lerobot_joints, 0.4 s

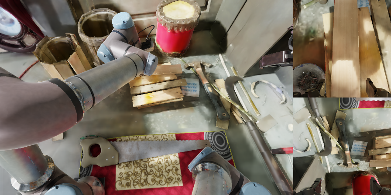R joints 45 -128 112 -95 -70 -40, 371 -349 425, 49 1 -87, 0 100 1, 88. L joints 60 -65 96 -128 -101 -124, 599 51 112, 1 -21 -98, -100 -6 0, 75. Camera 93 21 779, 44 2 -90, -1 -100 -2
{"right_j1.pos": 45.3, "right_j2.pos": -127.9, "right_j3.pos": 111.8, "right_j4.pos": -95.0, "right_j5.pos": -69.8, "right_j6.pos": -40.0, "right_grip.pos": 100, "left_j1.pos": 59.7, "left_j2.pos": -65.3, "left_j3.pos": 96.4, "left_j4.pos": -127.8, "left_j5.pos": -100.5, "left_j6.pos": -123.6, "left_grip.pos": 85}

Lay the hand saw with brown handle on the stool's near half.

{"right_j1.pos": 46.5, "right_j2.pos": -129.7, "right_j3.pos": 115.4, "right_j4.pos": -92.3, "right_j5.pos": -70.3, "right_j6.pos": -49.3, "right_grip.pos": 100, "left_j1.pos": 61.2, "left_j2.pos": -74.5, "left_j3.pos": 101.3, "left_j4.pos": -121.4, "left_j5.pos": -103.1, "left_j6.pos": -111.9, "left_grip.pos": 79}
